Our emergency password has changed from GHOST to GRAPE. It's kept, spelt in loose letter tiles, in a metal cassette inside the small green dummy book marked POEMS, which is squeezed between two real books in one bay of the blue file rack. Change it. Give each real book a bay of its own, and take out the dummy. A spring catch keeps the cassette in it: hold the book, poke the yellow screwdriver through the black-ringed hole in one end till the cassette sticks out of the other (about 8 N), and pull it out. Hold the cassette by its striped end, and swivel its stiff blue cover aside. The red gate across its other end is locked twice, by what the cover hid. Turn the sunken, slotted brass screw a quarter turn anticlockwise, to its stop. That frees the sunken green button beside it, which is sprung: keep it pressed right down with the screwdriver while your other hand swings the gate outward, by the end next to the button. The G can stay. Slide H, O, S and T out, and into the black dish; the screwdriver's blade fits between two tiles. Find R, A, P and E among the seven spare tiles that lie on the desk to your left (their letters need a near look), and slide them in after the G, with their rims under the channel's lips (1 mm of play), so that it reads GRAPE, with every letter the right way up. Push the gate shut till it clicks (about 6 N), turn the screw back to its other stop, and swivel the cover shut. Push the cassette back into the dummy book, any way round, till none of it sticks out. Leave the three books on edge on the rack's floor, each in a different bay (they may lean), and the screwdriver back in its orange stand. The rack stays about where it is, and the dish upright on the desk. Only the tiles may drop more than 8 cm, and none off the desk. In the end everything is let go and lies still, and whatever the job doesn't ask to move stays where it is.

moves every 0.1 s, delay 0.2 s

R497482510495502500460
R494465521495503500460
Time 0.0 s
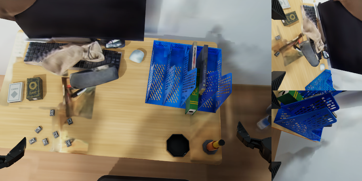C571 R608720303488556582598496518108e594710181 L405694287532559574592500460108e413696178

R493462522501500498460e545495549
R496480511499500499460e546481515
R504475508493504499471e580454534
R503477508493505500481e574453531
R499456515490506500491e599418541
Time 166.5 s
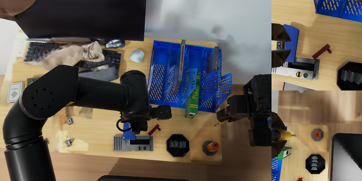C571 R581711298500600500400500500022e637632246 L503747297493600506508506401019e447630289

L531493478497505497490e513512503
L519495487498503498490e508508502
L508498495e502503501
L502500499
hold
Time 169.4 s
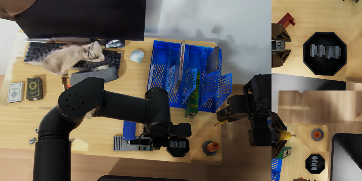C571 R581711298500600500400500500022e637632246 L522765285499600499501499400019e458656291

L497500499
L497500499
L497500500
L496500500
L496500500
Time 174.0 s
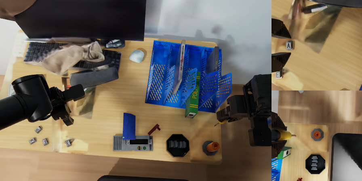C571 R581711298500600500400500500022e637632246 L430752309500600500538500407033e395633259

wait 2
L501508501500499500500e501504503
L500527501500497500500e505513510
L499543500500496500500e508520516
L498538497499497500500e507518513
L499518497e503510506
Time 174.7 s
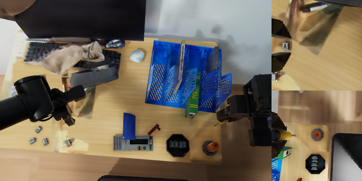C571 R581711298500600500400500500022e637632246 L431761310500600501541501409033e396636261

L500504500
hold
hold
hold
L499501500500500500467
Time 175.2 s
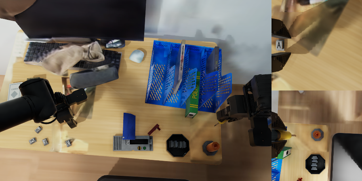C571 R581711298500600500400500500022e637632246 L431765309500600500541500409033e398639263

L499500500500500500467
L500500500500500500477
L500500500500500500482
L500500500500500500482
L500500500500500500482
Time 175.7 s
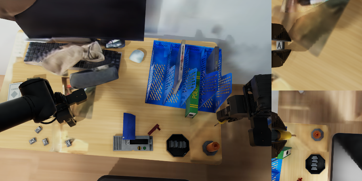C571 R581711298500600500400500500022e637632246 L430765309500600500541500409019e397638262

L500485500
L500470500
L502463502
L501463501
L501478501
L501493501
hold
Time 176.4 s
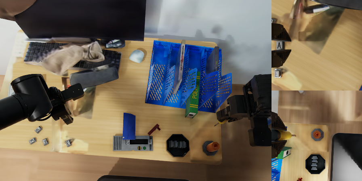C571 R581711298500600500400500500022e637632246 L430751310500600500542500409019e395634258

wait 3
L503498503501500501490e502499503
L512495511502501503490e510496513
L529492521504503504490e521493526
L547491525505505505490e532493536
L567493521505508505490e543497543
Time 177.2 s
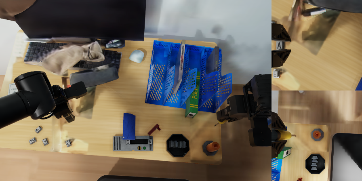C571 R581711298500600500400500500022e637632246 L434749312497600502541503409019e399632262

L587496510503511503490e552504545
L604498492501513501490e559511544
L613500472499514499490e563518539
L613499454496516496490e563523531
L604496443494516495490e559525523
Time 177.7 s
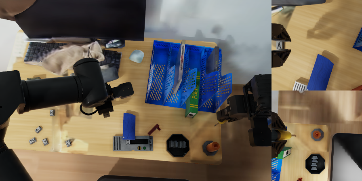C571 R581711298500600500400500500022e637632246 L480746312492599508523510403019e426634282

L588492442494514495490e552524515
L567491450495511495490e540520508
L540493468497506496490e523513504
L516497487498502498490e508506501
L504499498
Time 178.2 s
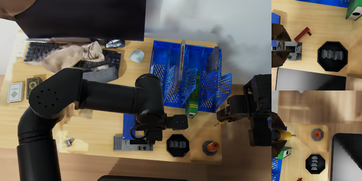C571 R581711298500600500400500500022e637632246 L517744287499600501502501400019e449643291

hold
hold
hold
L506513501e506509501
L516541503e518527501
L521563499e526541499
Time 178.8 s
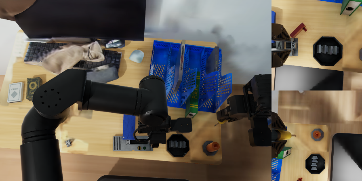C571 R581711298500600500400500500022e637632246 L520744286501600500501500400019e451646291

L515555493e521536497
L506526494e509517498
L501506498
hold
hold
